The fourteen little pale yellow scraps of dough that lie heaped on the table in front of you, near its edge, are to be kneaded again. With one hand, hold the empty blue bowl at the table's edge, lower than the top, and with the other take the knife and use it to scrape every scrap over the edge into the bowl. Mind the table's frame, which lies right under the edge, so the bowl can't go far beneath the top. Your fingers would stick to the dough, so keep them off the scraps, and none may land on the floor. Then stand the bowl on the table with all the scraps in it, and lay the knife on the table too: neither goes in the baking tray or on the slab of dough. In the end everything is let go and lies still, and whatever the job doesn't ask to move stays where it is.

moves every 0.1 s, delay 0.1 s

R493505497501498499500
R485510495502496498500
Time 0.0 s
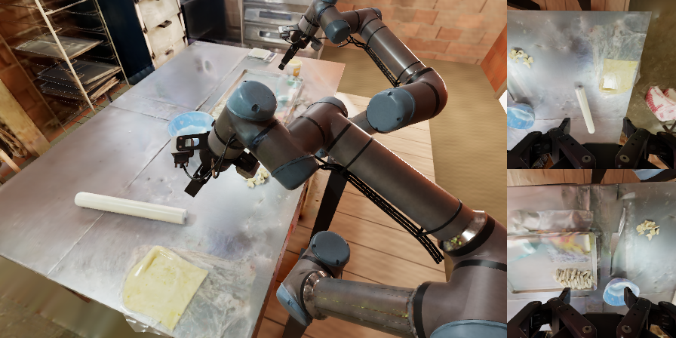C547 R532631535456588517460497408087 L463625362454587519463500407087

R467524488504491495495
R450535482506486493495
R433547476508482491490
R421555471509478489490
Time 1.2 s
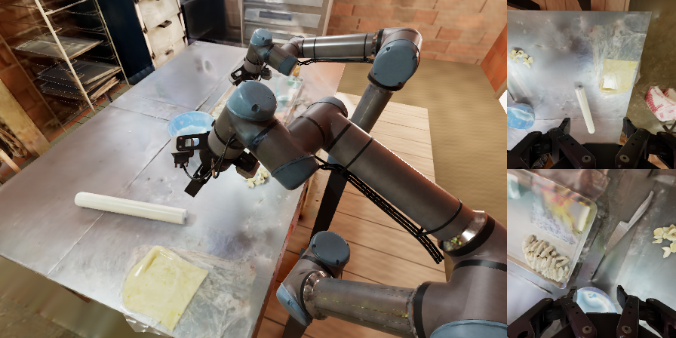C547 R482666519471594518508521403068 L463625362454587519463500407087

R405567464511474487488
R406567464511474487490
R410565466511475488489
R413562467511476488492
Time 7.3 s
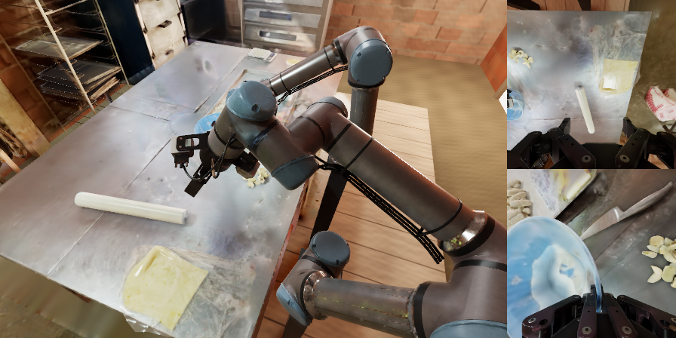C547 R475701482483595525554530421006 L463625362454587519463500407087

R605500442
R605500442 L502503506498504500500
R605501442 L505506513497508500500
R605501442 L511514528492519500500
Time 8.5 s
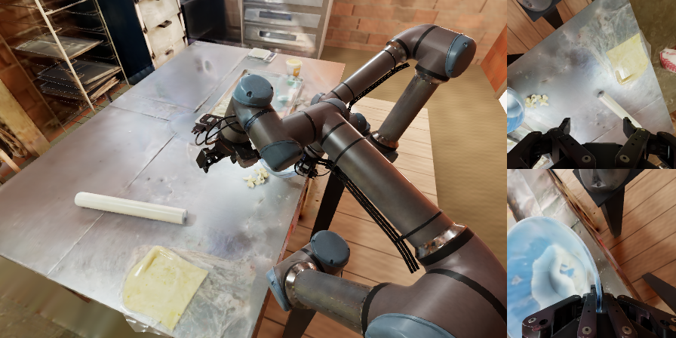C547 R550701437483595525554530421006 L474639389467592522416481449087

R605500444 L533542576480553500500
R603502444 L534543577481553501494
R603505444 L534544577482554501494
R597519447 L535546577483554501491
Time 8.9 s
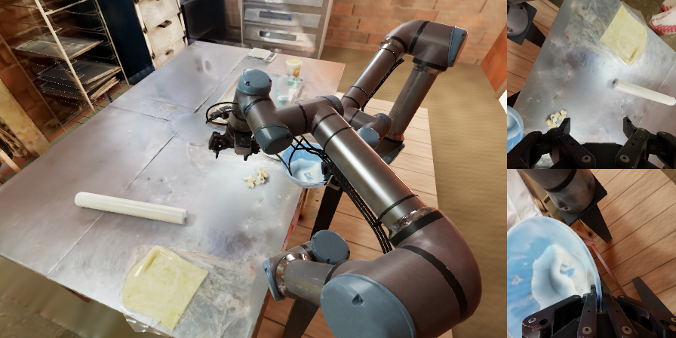C547 R575701423483595525554530421006 L481648407475595518403476494087

R592533451 L535547576483554501490
R576553460 L536549576485554501494
R562570468 L537550576486555501495
R543583479 L538550576487555500495
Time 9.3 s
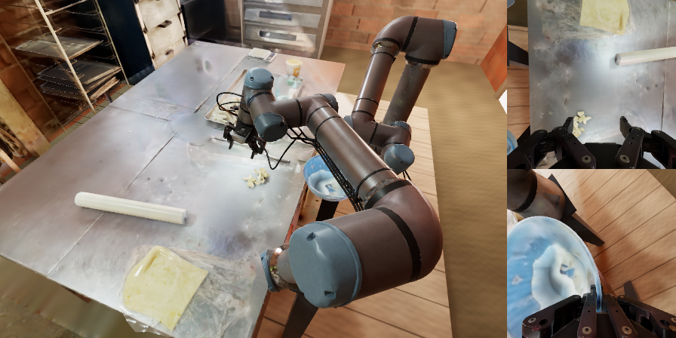C547 R597708410483595525554530421006 L489660425482597514411478540078

R529592488 L538551576488555500500
R517596495 L539553575489555500495
R510598499 L539555575490556499495
R505599502 L540556574491556499493
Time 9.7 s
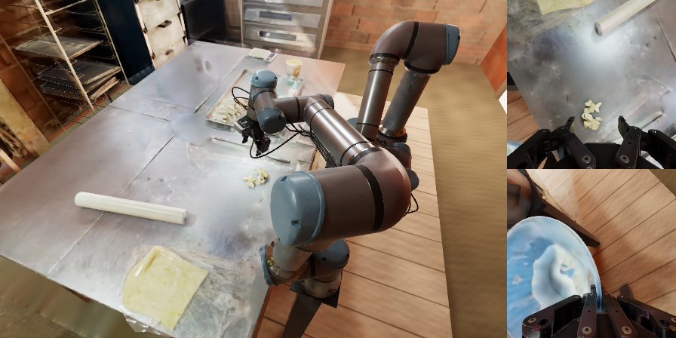C547 R605730406483595525554530421006 L498672443488599511439484578074

R503599503 L541558574492556499493
R495589507 L541559574493556498490
R487578510 L542559574493556498490
R477554513 L542559573493556498489
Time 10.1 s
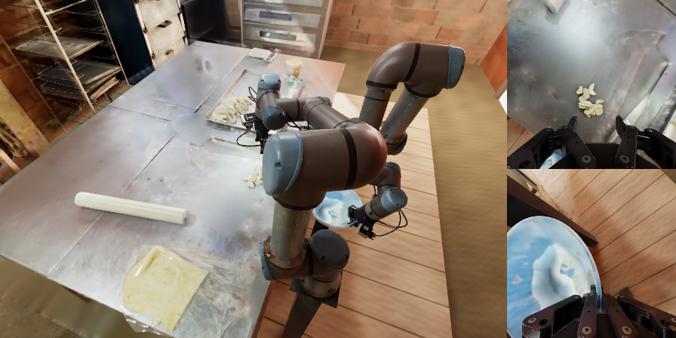C547 R606753406483595525554530421006 L508686461493599508481491598067

R469533515 L542559573493556498490
R466516515 L540557570494554498490
R465506514 L539555568494552498491
R473501511 L532546556495543498494
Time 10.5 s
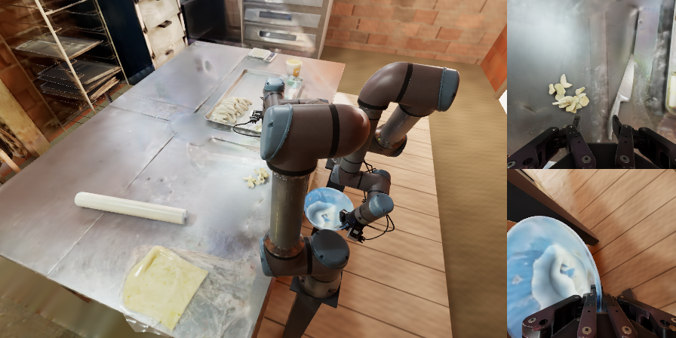C547 R600763409483595525554530421006 L518700478498600504527497596056

R482499507 L526538546496535499494
R489499504 L518525531497523499500
R494499502 L511515519498514499500
R497499501 L506508511499508500500
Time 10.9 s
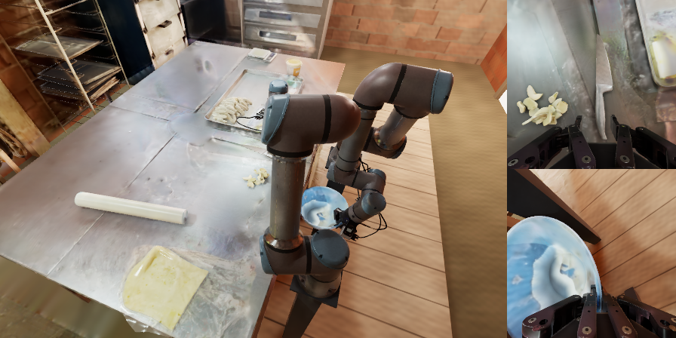C547 R595764411483595525554530421006 L524710490500600501555500583051

R498499501 L504504505500504500500
L502502503
L501501501
hold
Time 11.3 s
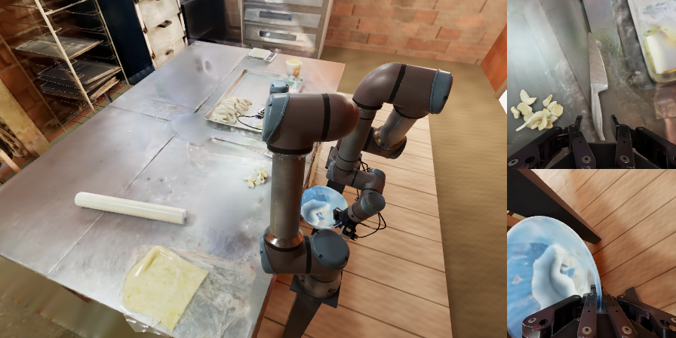C547 R594764412483595525554531421006 L525711492500600500559500581051

hold
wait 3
L498509501
L495517503
L490534507
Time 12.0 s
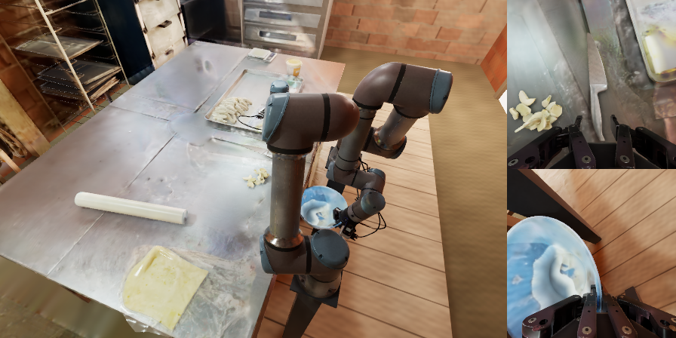C547 R594763412483595525554531421006 L526712492500600500560500580051

L486548510
L486551509
L489550507
L492543504500500500493
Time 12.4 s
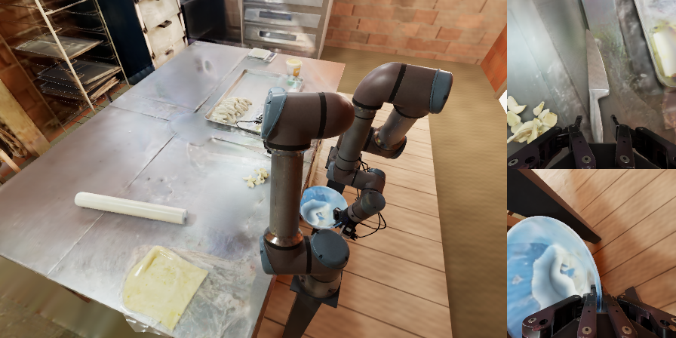C547 R594763412483595525554530421006 L523721494500600500560500580051

L495536502500500500493
L497525501500500500493
L498516500
L498509500
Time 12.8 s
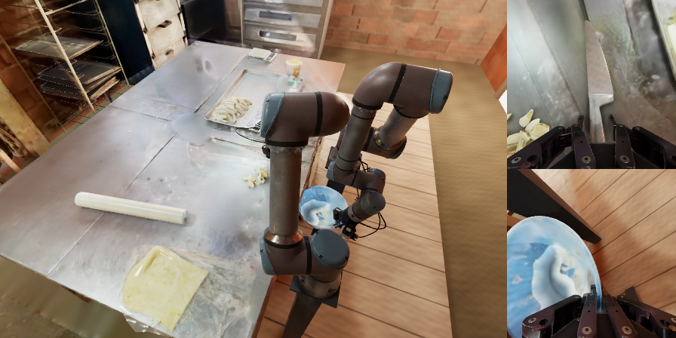C547 R594763412483595525554530421006 L522730495500600501560500580044

L499504500
L499502500
hold
hold
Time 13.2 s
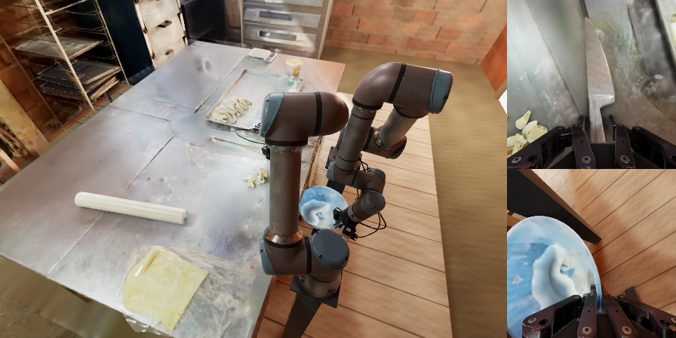C547 R594763412483595525554530421006 L522732495500600500560500580043

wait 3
L500499500500500500460
L500499500500500500460
L500499500500500500460
hold
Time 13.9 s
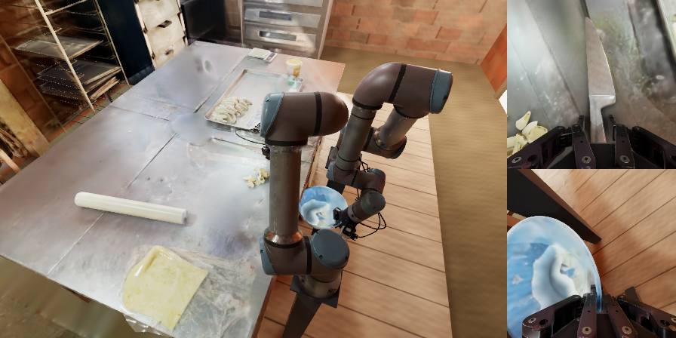C547 R594763412483595525554530421006 L522732495500600500560500580036

L500499500500500500471
L500500500500500500475
L500500500500500500475
L500500501500500500475
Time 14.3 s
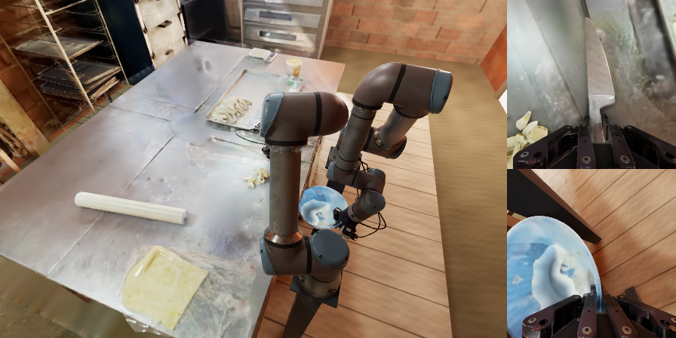C547 R594763412483595525554530421006 L522732495500600500560500580025

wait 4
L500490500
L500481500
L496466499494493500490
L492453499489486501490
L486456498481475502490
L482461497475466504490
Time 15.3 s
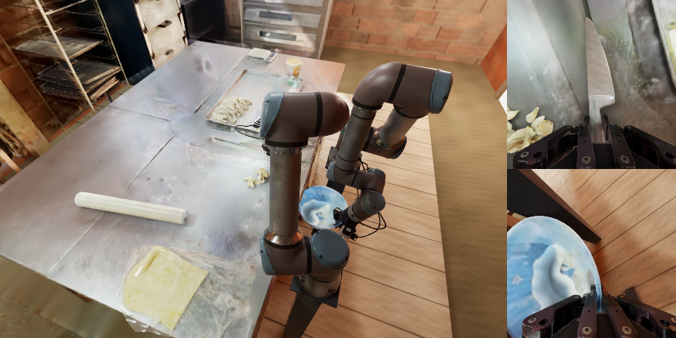C547 R594763412483595525554530421006 L521725495500600496556504583025

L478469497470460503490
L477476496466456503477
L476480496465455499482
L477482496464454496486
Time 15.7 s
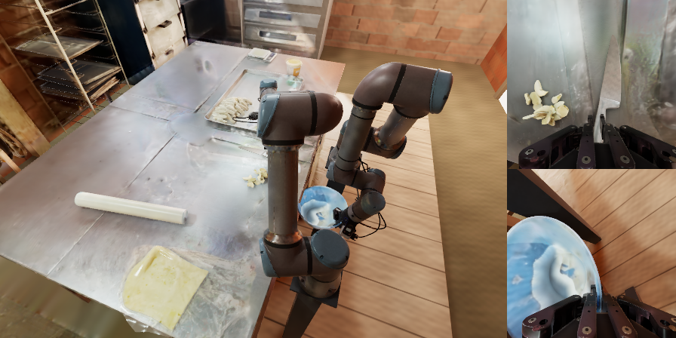C547 R594763412483595525554530421006 L516717495502596473528525593011

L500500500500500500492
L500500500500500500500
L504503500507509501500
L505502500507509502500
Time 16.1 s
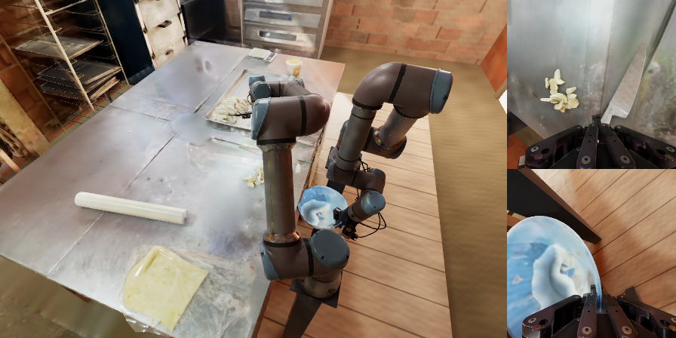C547 R594763412483595525554530421006 L513715494511591460509540591000

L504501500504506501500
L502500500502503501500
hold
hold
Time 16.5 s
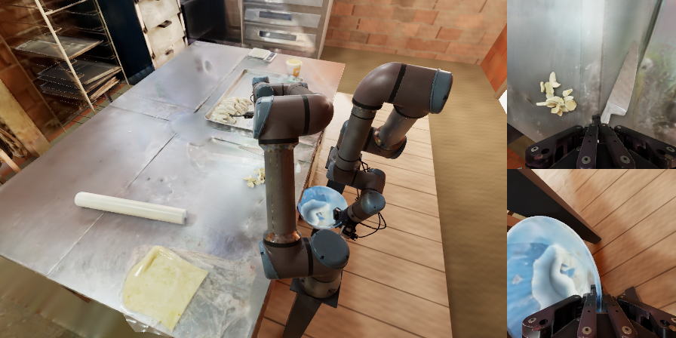C547 R594763412483595525554530421006 L513716495507593463514536592000

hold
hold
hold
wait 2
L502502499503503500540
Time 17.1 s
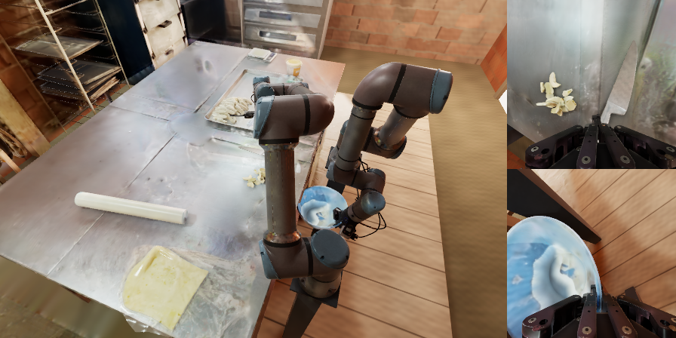C547 R594763412483595525554530421006 L514715495507593463515535592000

L504503499506507500540
L509507499514516500540
L513510499521524500540
L518513499528531500530
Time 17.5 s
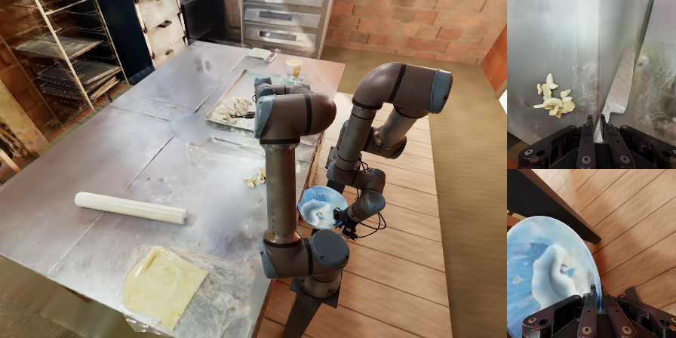C547 R594763412483595525554530421006 L515716494505595468520531593022

L521515498532536500516
L519520498529533500505
L516524498526528500500
L511529499518520500500
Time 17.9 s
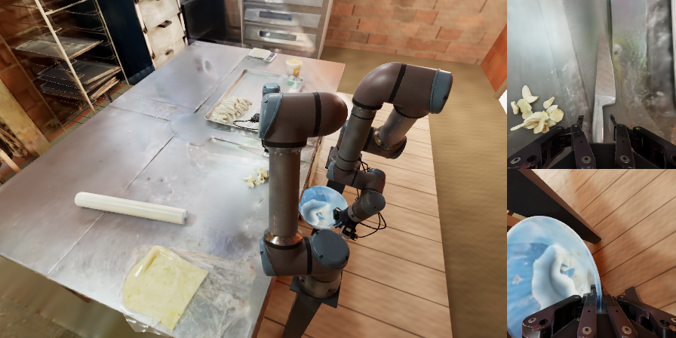C547 R594763412483595525554530421006 L519720494500600491545508589045

L507532499511512500500
L504532500506507501500
L502531500503503500500
L501524500
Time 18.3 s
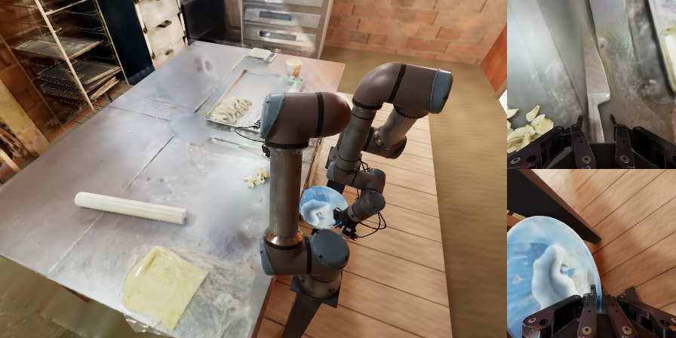C547 R594763412483595525554530421006 L521727494499600503556498583045

L500517500
L500510500
L500506500
L500504500
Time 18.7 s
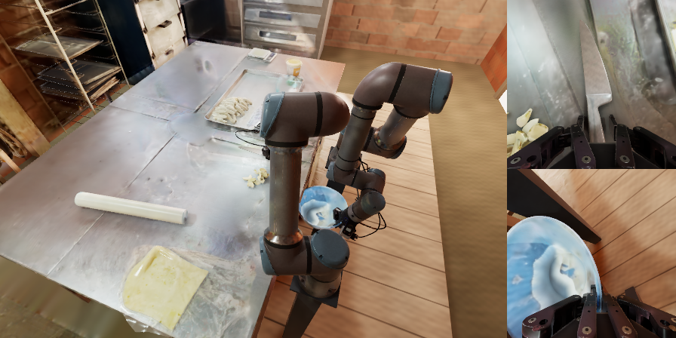C547 R594763412483595525554530421006 L521731494499600504557497582045

L500503499
L500502499
hold
hold
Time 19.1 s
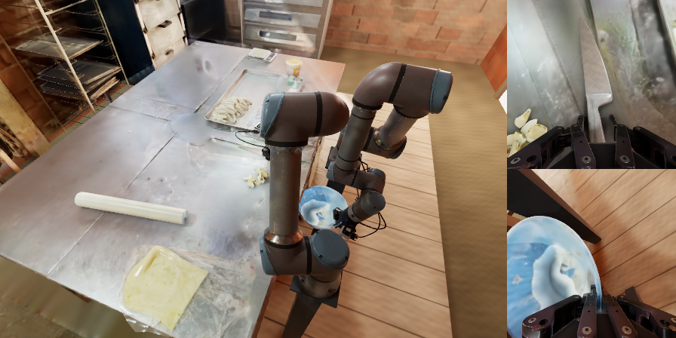C547 R594763412483595525554530421006 L522732494500600504557497582045

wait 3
L497499500498498500491
L496498499495495500491
L496498499495495500460
L497498500497496500460
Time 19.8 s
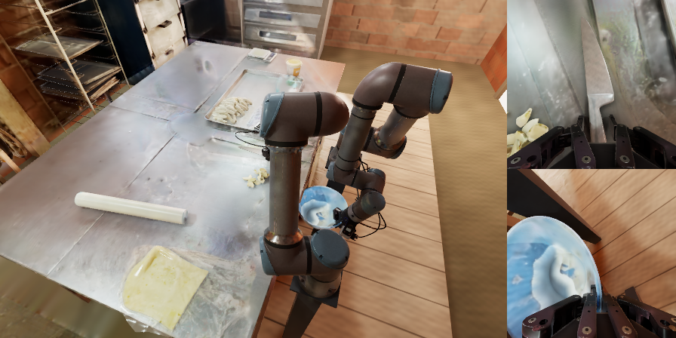C547 R594763412483595525554530421006 L521732494500600502556498583041

L498499500498498500463
L499499500499499500465
L499499501500499500475
L499499501500499500475
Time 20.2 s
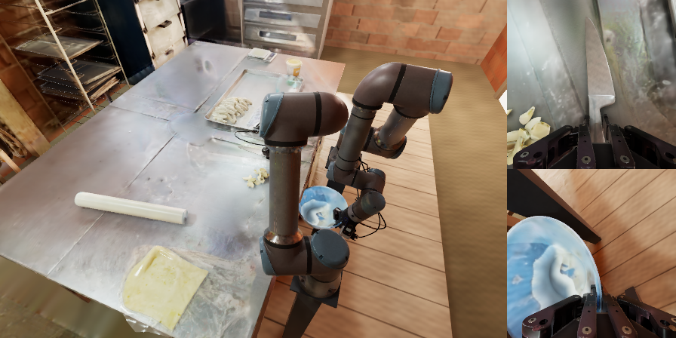C547 R594763412483595525554530421006 L521732493500600500553500584025

L499499501500500500475
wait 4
L501491500
L501481500
L497466500495493501490
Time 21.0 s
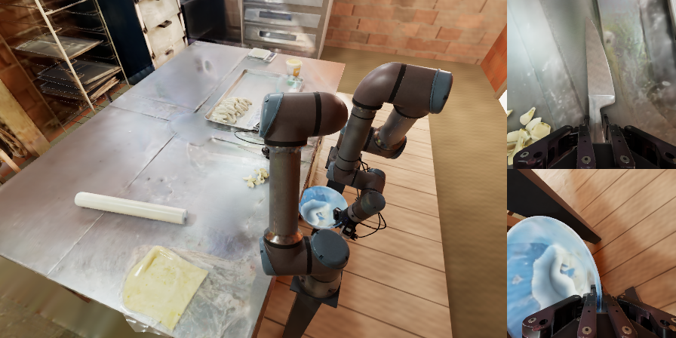C547 R594763412483595525554530421006 L520731494500600500553501585025

L493453500490486501490
L488455499481476502490
L483461498475468502490
L480469498470462501490
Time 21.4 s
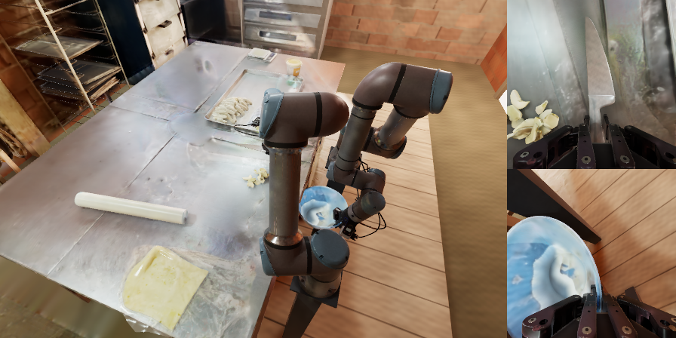C547 R594763412483595525554530421006 L519722494499600492545508589025

L478476497466458500490
L478479497465457497490
L477482497465456494490
L478484498465456490490
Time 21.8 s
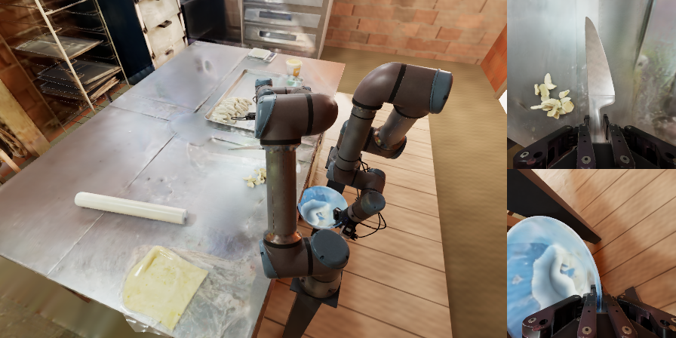C547 R594763412483595525554530421006 L514716494507594466514533594025

L478485498466455487490
L478487499468455483490
L479488500470455480490
L479490501473456476490
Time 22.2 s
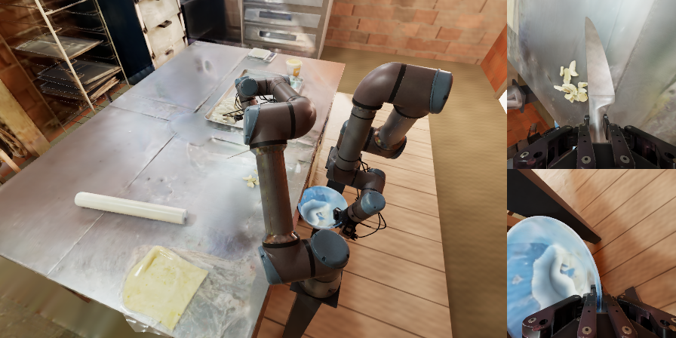C547 R594763412483595525554530421006 L509713493532579448486558580025

L479492502475456474490
L479495502478457472490
L479497503480458472490
L483511503485466477490
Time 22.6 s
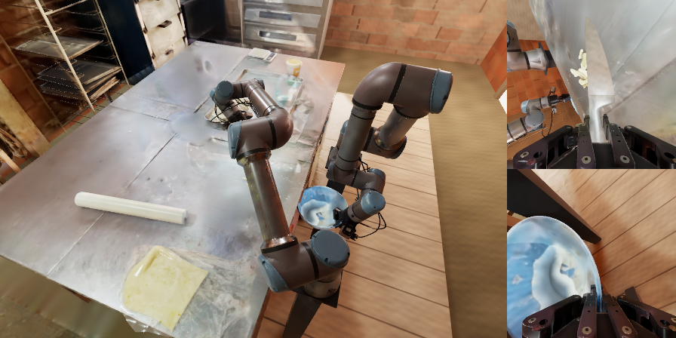C547 R594763412483595525554530421006 L504711493565558451474578558025

L486525503489474483490
L491529503493484490490
L495529502496491494490
L498521501498495497490
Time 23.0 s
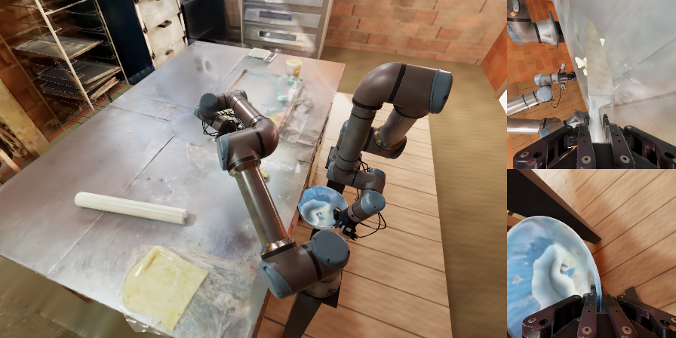C547 R594763412483595525554530421006 L500715494584542464475587543025

L499514500
L500508499
L500505499
L500503500
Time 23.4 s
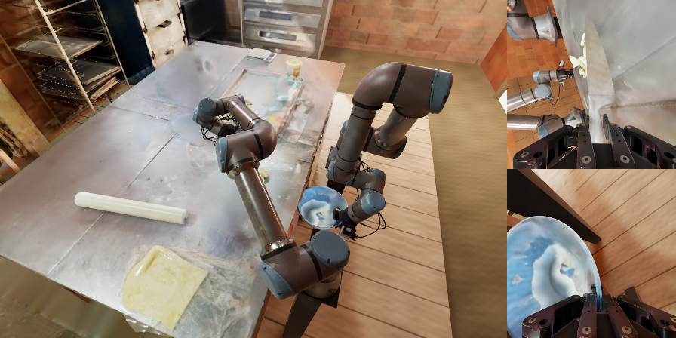C547 R594763412483595525554530421006 L500718494585540466476588541025

hold
hold
hold
hold
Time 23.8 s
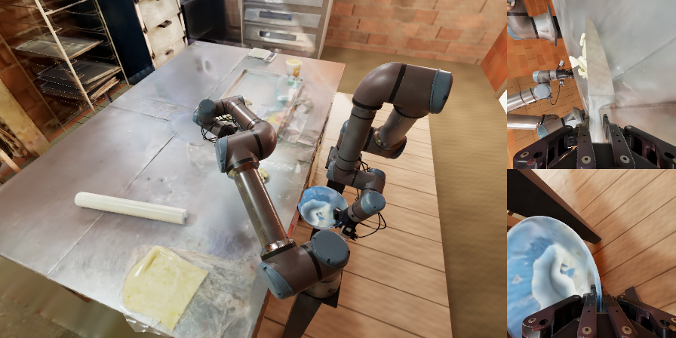C547 R594763412483595525554530421006 L500719494586539466476588541025

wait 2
L508501497499500498490
L516504494498500496490
L529504489498500496490
L539502486498501496490
L545500483499501497490
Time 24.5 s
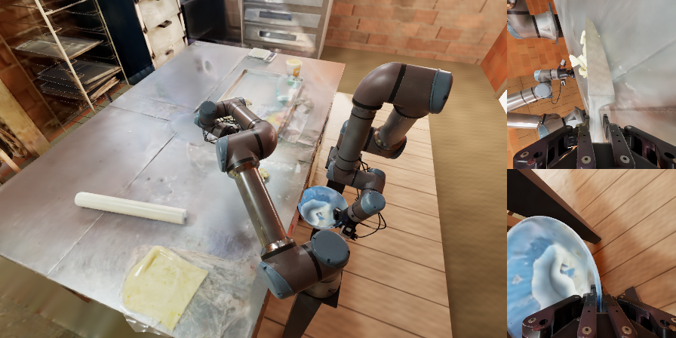C547 R594763412483595525554530421006 L503720493586537466478589540025

L549500481
L551499480
L552499479
L552499479
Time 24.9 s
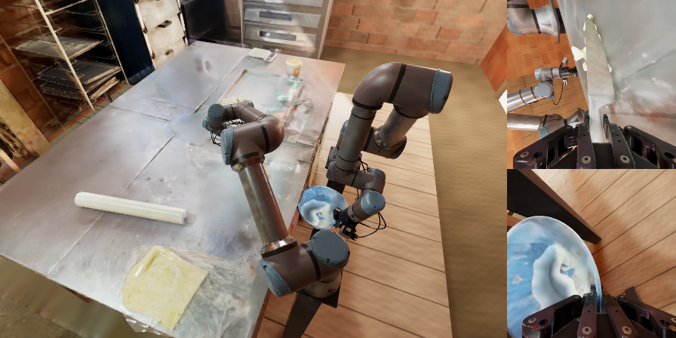C547 R594763412483595525554530421006 L514721489587535465480590539025

L553499479
L553499479
L553499479
L553499479
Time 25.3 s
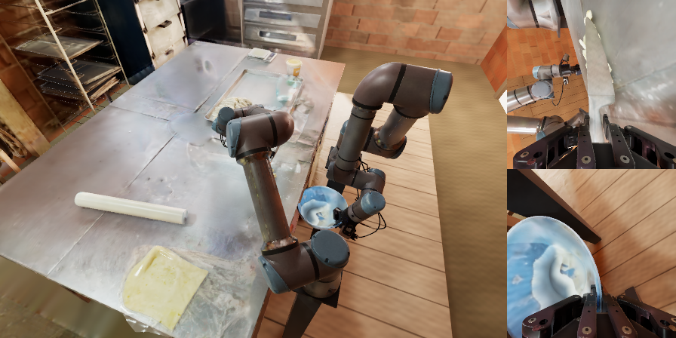C547 R594763412483595525554530421006 L526721484587535465480590539025

L552499479
L552499479
L552499479
L552499479
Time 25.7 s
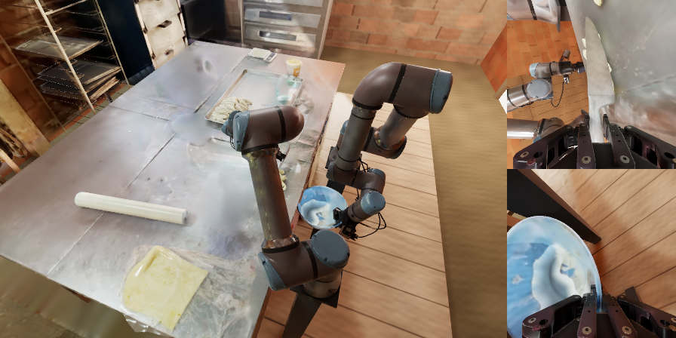C547 R594763412483595525554530421006 L539721479587535465480590539025

L553499479
L553499479
L553499479
L552499479
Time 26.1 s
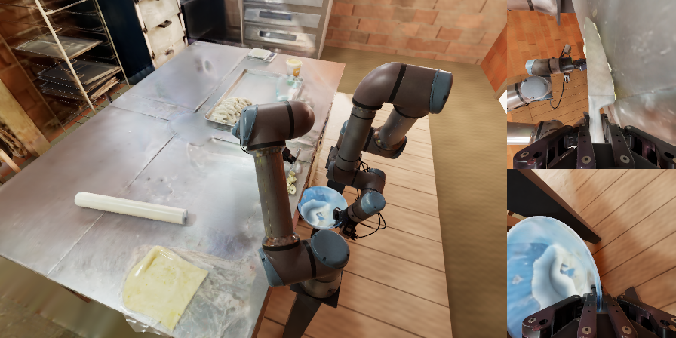C547 R594763412483595525554530421006 L551721474587535465480590539025

L552499479
L552499479
L552499479
L546486481
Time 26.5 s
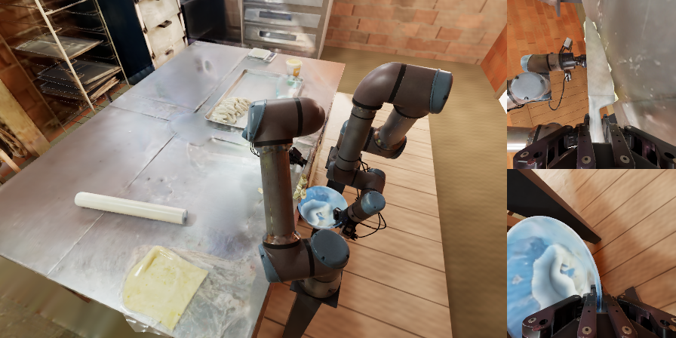C547 R594763412483595525554530421006 L563721469587535465480590539025

L540473484
L521452490
L505435495
L471432504500499500490
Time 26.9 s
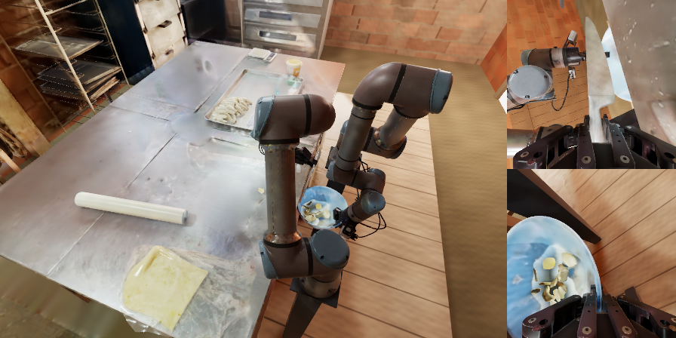C547 R594763412483595525554530421006 L572715466587535465480590539025

L443435512500498500490
L416442518499497500490
L401448522499497500490
L392452524499497500490
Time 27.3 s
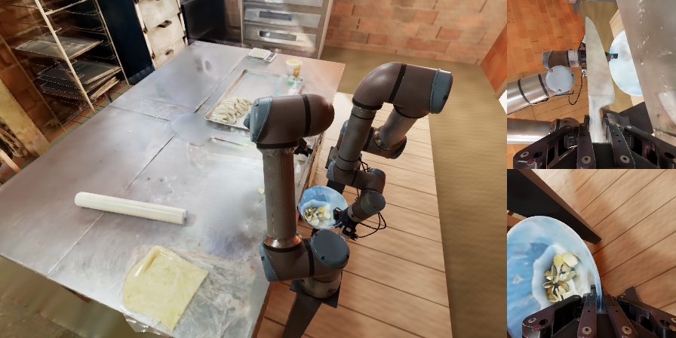C547 R594763412483595525554530421006 L561700468587535466479590538025

L387455524499497500490
L385456524499497501490
L384457524499497501490
L389459523499497501490
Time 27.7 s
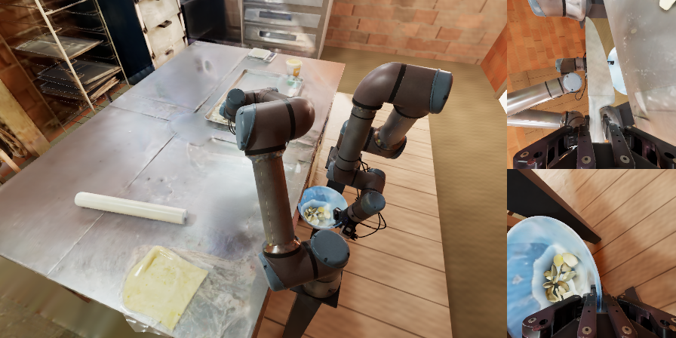C547 R594763412483595525554530421006 L535688475588535468478590537025

L394462522
L413469517
L430475513499498500490
L454484507
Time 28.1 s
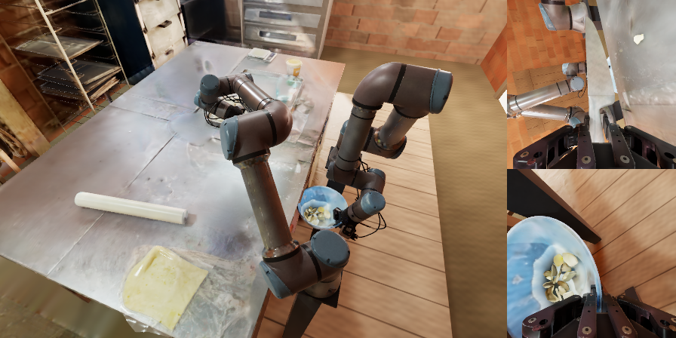C547 R594763412483595525554530421006 L510679481589535470477590536025

L472490503
L485495501
L493498500
L497499500
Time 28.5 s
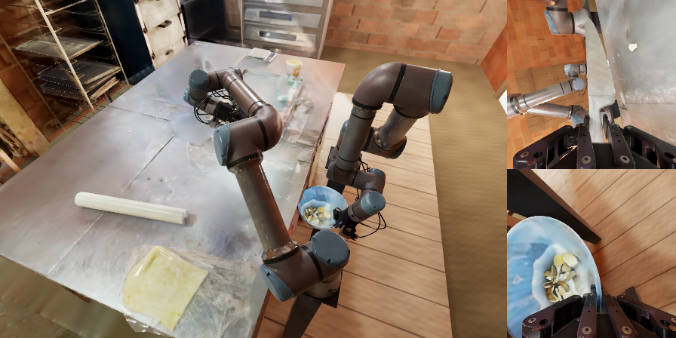C547 R594763412483595525554530421006 L501676483589535471476591535025

hold
hold
hold
hold
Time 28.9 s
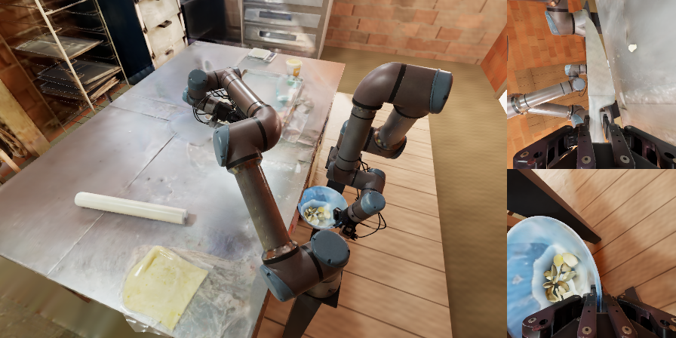C547 R594763412483595525554530421006 L500676483589535471476591535025

R496500492 L503509496
R493500484 L505517492
R488500474 L511536483501501500490
R486501468 L516553475502502500490
R484501463 L521572467502502499490
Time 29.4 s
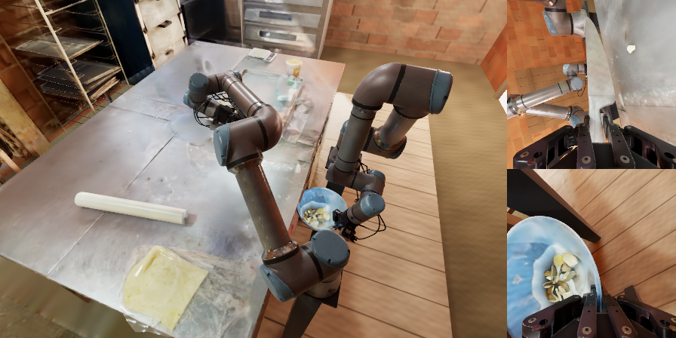C547 R593763408483595525554530421006 L501680481589535471476591535025

R483501460 L526584461502503499490
R483501461 L526588460502503499490
R484500463 L525587461502502499490
R488500473 L519574471
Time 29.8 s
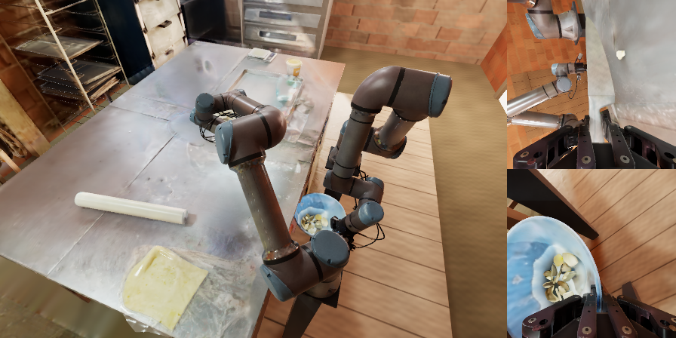C547 R588763399483595525554530421006 L506699473589534469478590537025

R492500482 L513561480
R496501490 L512546487
R498501496 L512537491
L523525490
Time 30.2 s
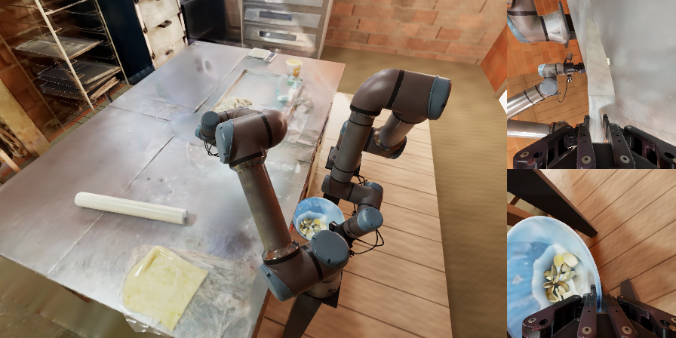C547 R586763394483595525554530421006 L510715467589534469478590538025

L534516488
R501500502 L544508485
R501500502 L550502483
R501500502 L553500482
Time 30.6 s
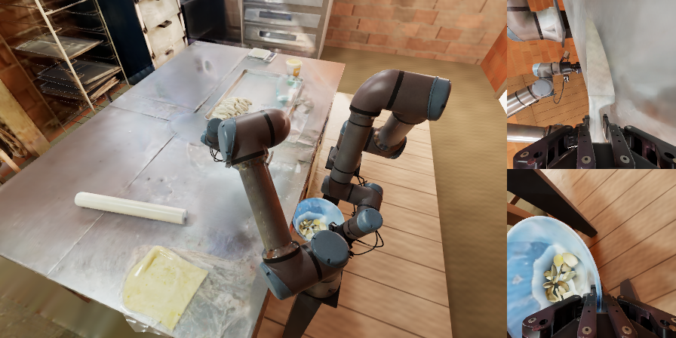C547 R586764393483595525554531421006 L517720464589534469479590538025

R501500502 L554500481
L555499481
L555499481
L555499481
